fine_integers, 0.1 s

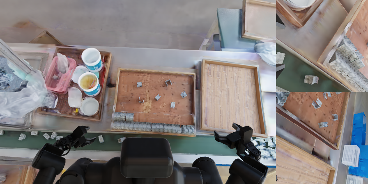R 260 -419 215, 75 35 -56, 40 -92 -4, 107. L 203 295 120, 42 -50 -76, -80 -60 -5, 60. Camera 47 19 1227, 36 2 -93, 5 -100 0
25988,-41887,21475,-25430,-5026,-13400,10660,20333,29498,11991,24208,-12445,9262,6037

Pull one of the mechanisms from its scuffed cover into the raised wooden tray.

25988,-41887,21475,-25430,-5026,-13400,10660,19387,29127,10498,23430,-13439,8747,5972
